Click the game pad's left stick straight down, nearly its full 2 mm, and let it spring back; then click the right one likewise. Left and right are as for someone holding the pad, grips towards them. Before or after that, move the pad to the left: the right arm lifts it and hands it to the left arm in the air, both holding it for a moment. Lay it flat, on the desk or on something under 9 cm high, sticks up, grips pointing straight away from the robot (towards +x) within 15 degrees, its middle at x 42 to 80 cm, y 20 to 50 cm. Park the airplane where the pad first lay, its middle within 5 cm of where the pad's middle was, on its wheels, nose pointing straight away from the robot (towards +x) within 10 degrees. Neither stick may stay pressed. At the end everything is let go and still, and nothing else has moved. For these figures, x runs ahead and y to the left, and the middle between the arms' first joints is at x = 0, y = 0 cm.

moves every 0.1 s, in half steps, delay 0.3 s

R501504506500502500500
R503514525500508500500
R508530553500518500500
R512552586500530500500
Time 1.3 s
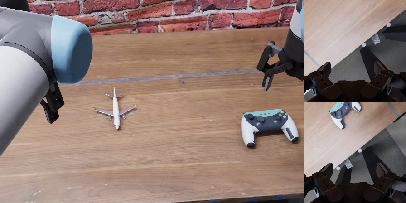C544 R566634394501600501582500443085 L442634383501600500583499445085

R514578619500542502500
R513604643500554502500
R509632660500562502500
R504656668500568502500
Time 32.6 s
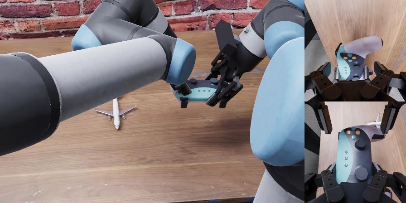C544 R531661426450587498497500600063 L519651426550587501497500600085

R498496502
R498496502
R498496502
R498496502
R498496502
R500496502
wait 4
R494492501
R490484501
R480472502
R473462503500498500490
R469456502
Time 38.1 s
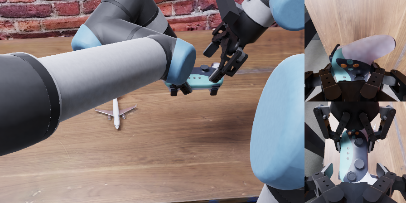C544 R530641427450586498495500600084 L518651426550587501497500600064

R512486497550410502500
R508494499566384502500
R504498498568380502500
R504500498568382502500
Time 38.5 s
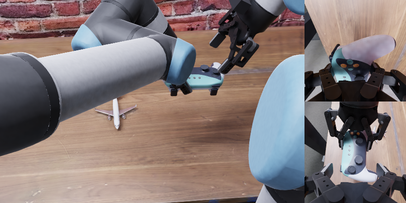C544 R533636427450587498486494599084 L518651426550587501497500600064

R502502498550414502500
R502502498532442502500
R502502498518468500500
R502504498508484501500
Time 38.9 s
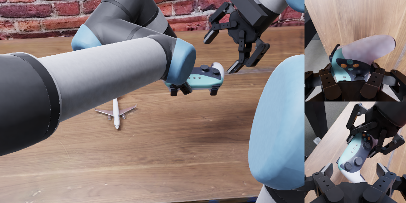C544 R534635427450587498443469576084 L518651426550587501497500600064

R502504498502494500500
R502504498
R502504498
R502504498
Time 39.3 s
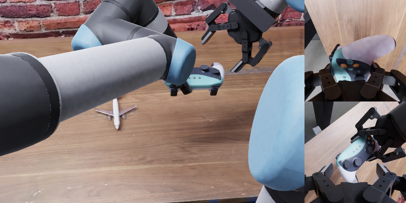C544 R534635427450587498431461561084 L518651426550587501497500600064

R502504498
R502504498
R502504498
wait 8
L485508504
L447530518500498502490
L387562533502498504490
L317600544501496506490
L249636546501496506490
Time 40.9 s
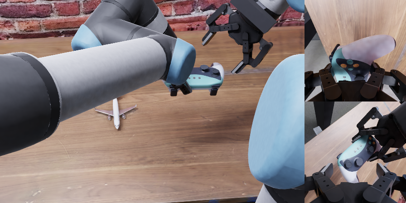C544 R534635427450586498430461561084 L518651426550587501497500600064

L286616535
L246634518500496504490
L312598506
L270618486
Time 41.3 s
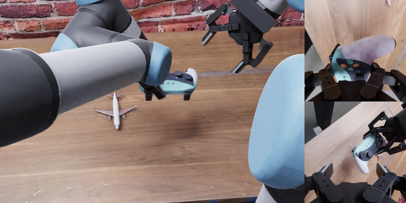C544 R534635427450586498430461561084 L499661431548588502495500600064

L237636460498496500490
L281612460
L262622435500494496490
L329588445
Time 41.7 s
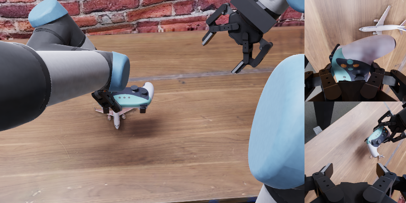C544 R534635427450587498430461561084 L473676432546589503494500600064

L318596426500494496490
L319596412501494494490
L330592405501496494490
L361574415501496494490
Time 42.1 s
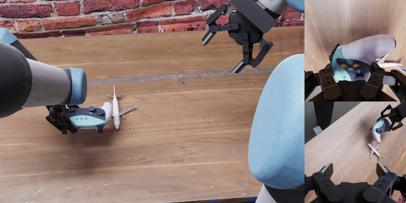C544 R534635427450587498430461561084 L445689427547588503492501600064

L407552438
L446530461
L472516479
L487508490
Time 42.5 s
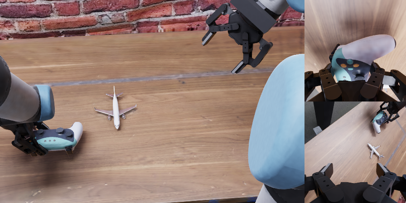C544 R534635427450586498430461560084 L425700416549587504490501600064

L495504495
L498502498
hold
hold
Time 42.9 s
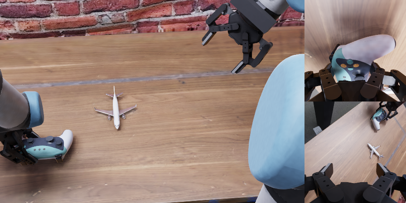C544 R534635427450586498430461560084 L421703413550587505490501599064

R497504508500496498500
R485520526501488492500
R465544558504476484500
R436576593507460475500
R402612625510448465500
R361650648513436457500
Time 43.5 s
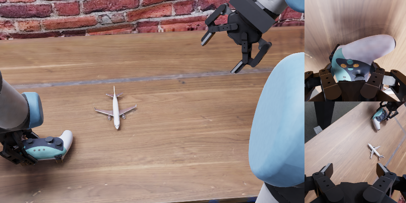C544 R534636428451587497429462559084 L420703413550587505490500599064

R381626621512448465500
R346654624515442461500
R314678619517438460500
R346646592514452469500
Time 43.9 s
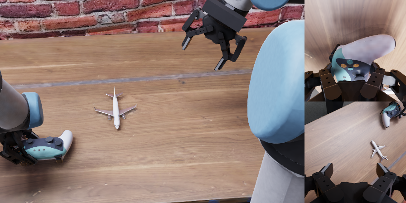C544 R524648441463593491415470543084 L420703413550587505490500599064

R314670586518448468500
R298682570520446468500
R337646551517458474500
R330652538517458474500
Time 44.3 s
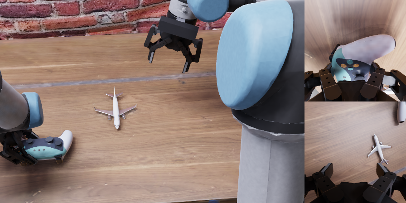C544 R505666455480598490404482520084 L420703413550587505490500599064

R344640524517464478500
R371618515514470482500
R408584507510478487500
R443552503507486493500
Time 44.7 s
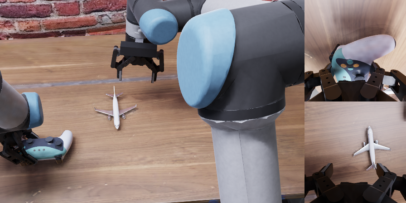C544 R484685462493600495400493500084 L420703413550587505490500599064

R469528502502492496500
R486514502
R494508503
R498504504
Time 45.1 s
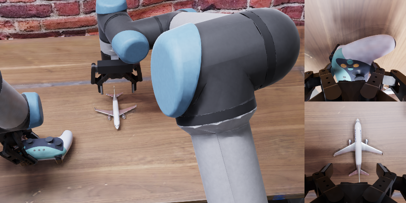C544 R471696463500600499401500489084 L420703413550587505490500599064

R500502502
hold
hold
hold
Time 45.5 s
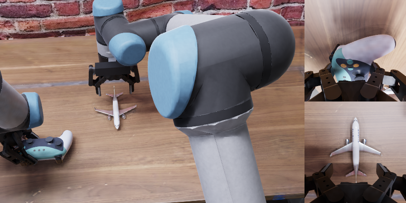C544 R470698463500600500401500488084 L420703413550587505490501599064

hold
R498510500500500500465
R498516500500500500465 L500502500
R498516500500500500465
R496520500
R498522498500498500480
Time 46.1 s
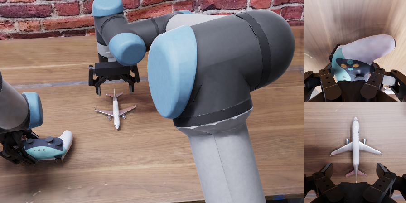C544 R470698463500600500401500488084 L420703413550587505490501599064

R498524498500498500494
R498524498 L500504500
R498524496 L500506500
R498524496 L500506500
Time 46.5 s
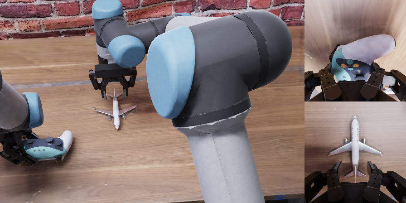C544 R469700464500600500401500488050 L420703413550587505490501599064

R498522496 L500506500
R500520496 L500506498
R500518498 L500506498
R500518498 L500506498
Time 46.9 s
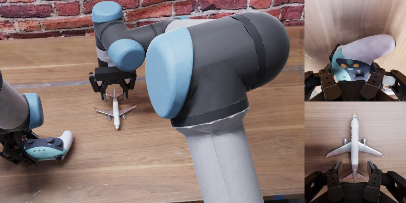C544 R469702463500600500401500487050 L420703413550587505490500599064

R500516498 L500506498
R500516498 L500506498
R500514496 L500506498
R500512496 L500506496
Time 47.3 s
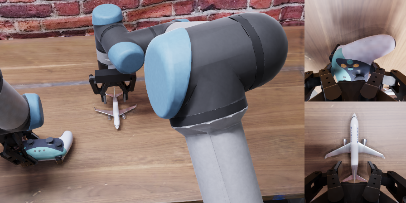C544 R469704463500600500401500487050 L420704413550587505490500599064

R500512496 L500506496
R502512496 L500506496
R502512498 L500506496
R502512498 L500506496
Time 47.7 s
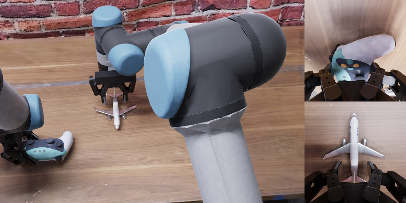C544 R469705463500600500401500487050 L420704413550587505490500599064

R502512498 L500504498
R502512498 L500504498
R502512498 L500504498
R502512498 L500504498
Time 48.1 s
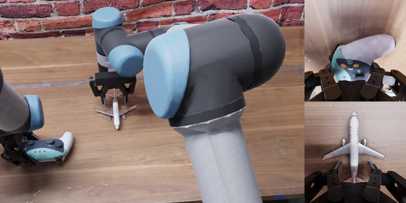C544 R469706463500600500401500487050 L420705413550587505490500599064

R502510498 L500504498
R502510496 L500504498
R502508496 L500502498
R502506496
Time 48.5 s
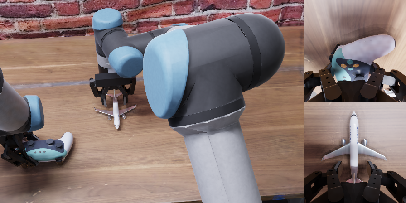C544 R469707463500600500401500487050 L420705413550587505490500599064

R502504498
R502504498
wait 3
R500502498500500500460 L500500498500500500521
R500500500500500500460 L500498498500500500521
R500500500500500500460 L500498498500500500521
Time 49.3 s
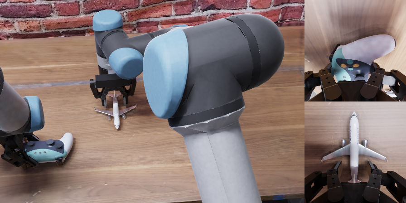C544 R469708463500600500401500487050 L420706413550587505490500599064

R500500500500500500460 L500498500500500500521
R500500500500500500465 L500498500500500500515
R500500500500500500479
R500500500500500500484
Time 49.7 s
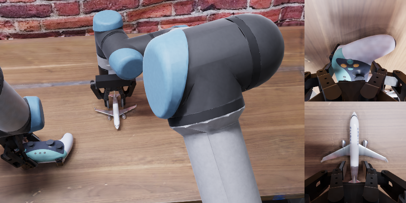C544 R469708463500600500401500487028 L420706413550587505490500599077

R500500500500500500484
R500492500500500500484 L494488499
R500484500 L488478499
R504466498500512500490 L474454499
R510448497500526500490 L462434499
R519432496502540500490 L452416498
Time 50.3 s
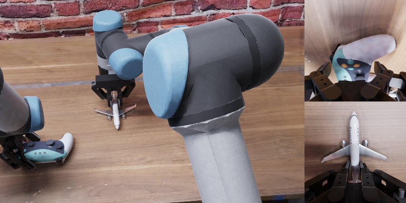C544 R469708463500600500401500487016 L420706412550587505490501599084

R527420495502552500490 L446406498
R533422494502558500490 L448410498
R537426492500562500490 L452416498
R531442494500578500490 L466440500
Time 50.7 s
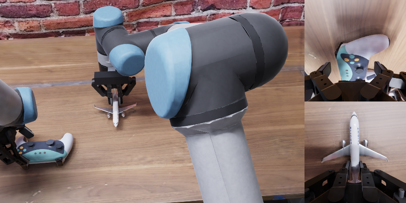C544 R470704462500600499400500495016 L416699412550586504490501599084

R523460497500592500490 L478460501
R514472498502616500490 L488476503
R508482501502634500490 L494486503
R504486500502648500490 L496492503
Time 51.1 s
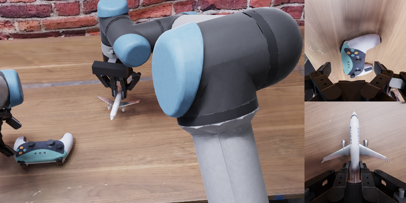C544 R474697461500600499402500522016 L411690411550586504490501599084

R502488502502656500490 L498494504
R502490502502658500490
R502490502502660500490
R502490502502648500490
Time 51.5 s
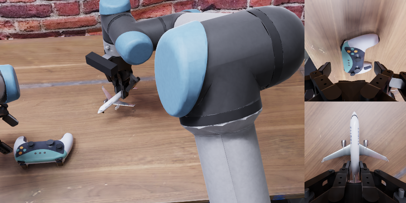C544 R475695461500600499426501568016 L410688411550586505490501599084

R502490502502634500490
R500490502502598500490
R500490502502564500490
R500490502502536502490
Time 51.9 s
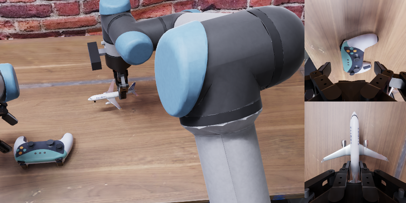C544 R475695461501600499483501598016 L410687412550587505490500599084

R500490502500518502490
R500490502500508502490
R500490504
R502490504 L500504498
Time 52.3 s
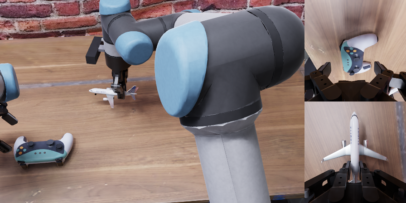C544 R475695461501600500515500599016 L410687412550587505490500599084

R500490504 L500504498
R500490504
R500490504
R500490504
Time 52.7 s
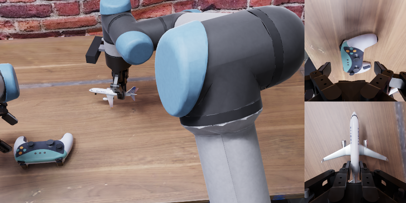C544 R475695461500600499517501599016 L410687412550587505490500599084

R500490504
R500490504
R500490504
R500492504
R500494502
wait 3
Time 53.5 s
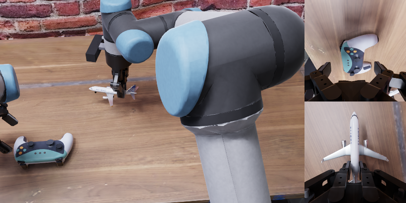C544 R475694461500600499518501598016 L410688412550587505490500599084

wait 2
R522504503500506500490
R577508511500522498490
R661516519500546498490
R756524517500574498490
R726522511500564500490
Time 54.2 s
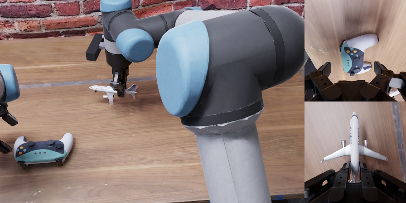C544 R476693462500600500518501598016 L410688412550587505490500599084

R787528492500584500490
R717522486500564500490
R773530456500584500490
R708524459500566500490
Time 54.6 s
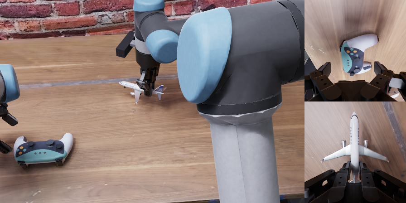C544 R499695464500600500541500591016 L410688412550587505490500599084

R757532424500586500490
R695526435500566500490
R732532399500584500490
R744536368500594500490
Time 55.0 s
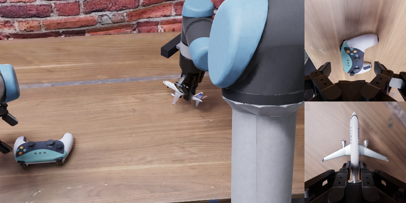C544 R529698461500600500567500574016 L410688412550587505490500599084

R695530385500578500490
R689532368500582500490
R659530370500574500490
R624526388500562500490
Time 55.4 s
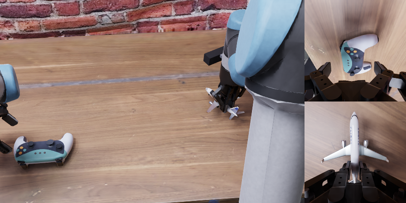C544 R556701451500600500588500548016 L410688412550587505490501599084

R584518418500544500490
R549512447500526500490
R524508471500514500490
R510506483500506500490
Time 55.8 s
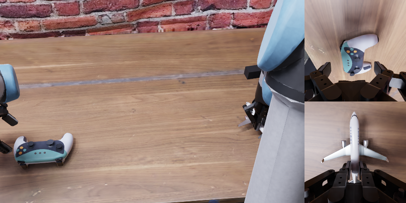C544 R576704436500600500598500519016 L410688412550587505490501599084

R505504491
R501504494
R500504496
R500504496
